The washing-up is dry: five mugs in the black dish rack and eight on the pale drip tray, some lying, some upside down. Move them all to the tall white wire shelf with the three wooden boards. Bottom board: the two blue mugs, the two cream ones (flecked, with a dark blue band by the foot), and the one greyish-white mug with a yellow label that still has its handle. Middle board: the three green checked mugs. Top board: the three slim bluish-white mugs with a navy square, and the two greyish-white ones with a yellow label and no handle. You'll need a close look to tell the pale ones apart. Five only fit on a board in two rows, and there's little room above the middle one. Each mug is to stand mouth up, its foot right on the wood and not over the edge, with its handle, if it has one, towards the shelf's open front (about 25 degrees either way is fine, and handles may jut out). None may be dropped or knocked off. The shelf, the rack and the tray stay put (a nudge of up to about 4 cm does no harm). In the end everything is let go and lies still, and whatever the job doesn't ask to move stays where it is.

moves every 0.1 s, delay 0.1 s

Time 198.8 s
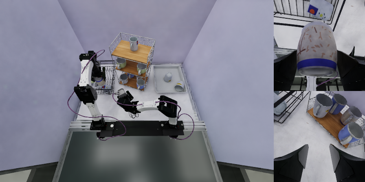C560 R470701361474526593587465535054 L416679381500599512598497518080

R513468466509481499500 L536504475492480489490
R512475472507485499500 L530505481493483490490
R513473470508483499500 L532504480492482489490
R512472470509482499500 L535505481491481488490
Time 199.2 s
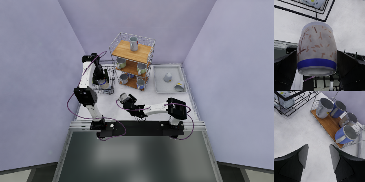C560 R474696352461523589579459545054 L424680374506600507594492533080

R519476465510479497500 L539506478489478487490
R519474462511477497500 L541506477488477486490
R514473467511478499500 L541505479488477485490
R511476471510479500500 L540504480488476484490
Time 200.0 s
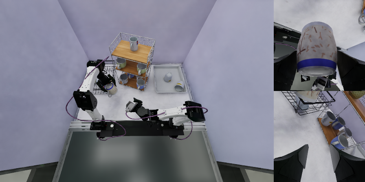C560 R483688338436515575558445560054 L443682362525597494573485567080

R500493492504492502500 L536502490487478482490
R500492493503494503500 L535501491486478481490
R500490495502495504500 L534501493486478481490
R501490495501496504500 L533502494485478480490
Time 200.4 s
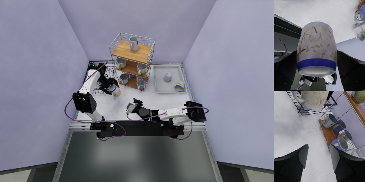C560 R483688337432514572553442562054 L451684357540591490555485582080

R502491495501497504500 L532502496485478480490
R502492496501498504500 L531501497485479479490
R501496497501498503500 L530500499485479479490
R499500498 L529500501485480478490
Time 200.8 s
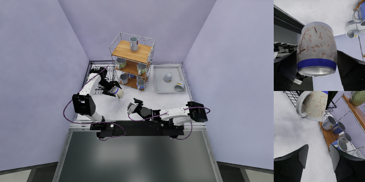C560 R484685336430511570554443562054 L457687355552584488537490592080

L528500503485480478490
L526499504486482478490
L522497505489486481490
L519496506490488482490
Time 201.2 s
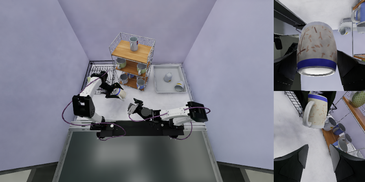C560 R483685335429510570553443563054 L462689354563577489522496597080

L518496506490489482490
L516497505490491483490
L515497504490491484490
L514496504491492484490
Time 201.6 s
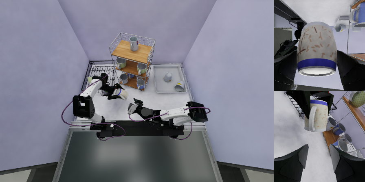C560 R483685335429510570553443563054 L464690355570571490513501599080

L513497503491493485490
L511497502491494486490
L510494502493496487490
L509493501494497489490
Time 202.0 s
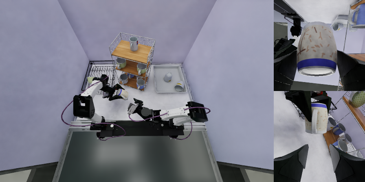C560 R483685335429510570553443563054 L466692355574567491507506600080

L508493501495498490490
L508493500495499490490
L507493499496499490490
L507494499496499491490
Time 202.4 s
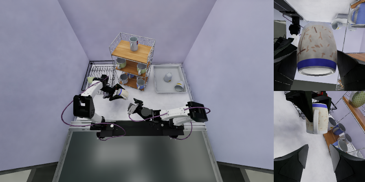C560 R483685335429510570553443563054 L466692355575565491506507600080

L506495500496499493490
L504496501497500494490
L503497501498500496490
hold
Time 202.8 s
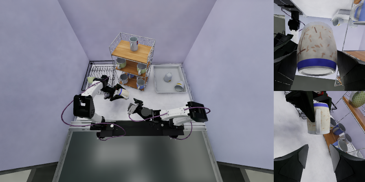C560 R483685335429510570553443563054 L468690355580559490505510599080

hold
hold
hold
hold
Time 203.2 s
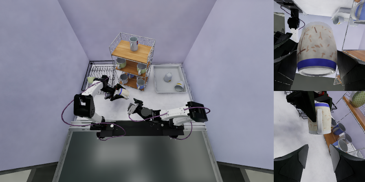C560 R483686335429511570553443563054 L468690356580559490505509599080

R492498507499499500500
R485496512499498500500
R485494513
R484491515
R485490513
R485491513
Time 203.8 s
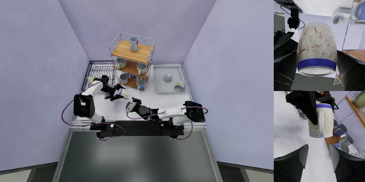C560 R479687339428513569551443564054 L468690356580559490505509599080

R486491513
R489489512500500503500
R491487509501500504500
R491487509501500504500
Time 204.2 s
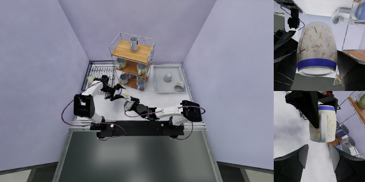C560 R477688341428515568550442565054 L468690356580559490505509599080

R492489509501500504500
R491489511501501504500
R492488511501501504500
R493486509501501505500
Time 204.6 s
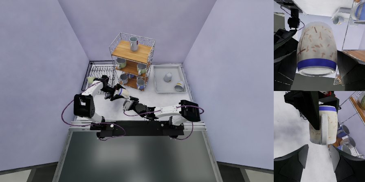C560 R475690343428516568549442565054 L468690356580559490505509599080

R494485506501500505500
R495485505501500505500
R496485505501500505500
R496485505501501505500
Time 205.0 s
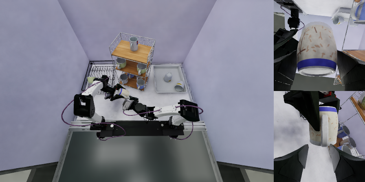C560 R475689343428516568549442565054 L468690356580559490505509599080

R497486505501501505500
R498490503501500504500
R499496501
hold
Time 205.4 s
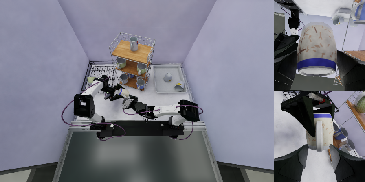C560 R474686345428511569552444564054 L468690355580559490505510599080

hold
R501502499
R501502499
R501503500
R501503500
R501502500
R501503499
R501502499
R501502500
R502502501
R502502500
R501502500
R501502500
R501502500
R501502500
R501502500
R501502500499500499460
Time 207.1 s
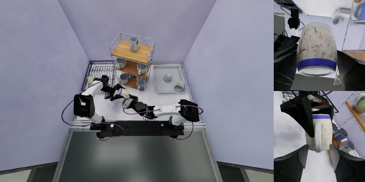C560 R473685345428511568552444564054 L468690356580559490505509599080

R501502500499500499460
R501502500500500499460
R501501500500500499484
R500501499500500500488
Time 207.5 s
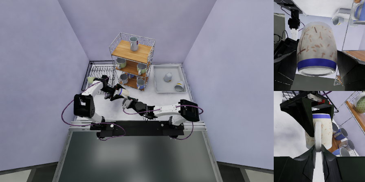C560 R474686345428512568552443564013 L468690355580559490506509599080

R501501499500500500488
R501501499500500500488
R501501500
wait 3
L500500500500500500514
L500500500500500500513
L500499500500500500512
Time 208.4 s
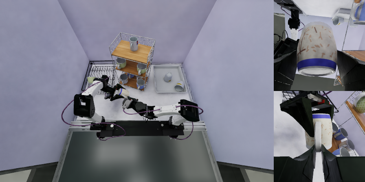C560 R474687344428512568551443564013 L468690356580559490506509599085

R498493501
R495487501501500504490
R495487500501500505490
R495487500501500505490
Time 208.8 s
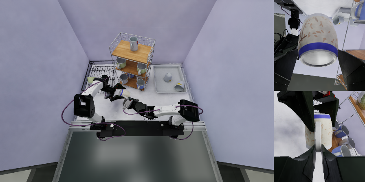C560 R475689345429516568549442565013 L468690356580559490506508599091

R495487501501500501490 L496500498
R494488502502500497490 L491499497498501500500
R493492504503500491490 L484493497
R492496506504499486490 L478489499
R491502508505499480490 L473489502501501504500
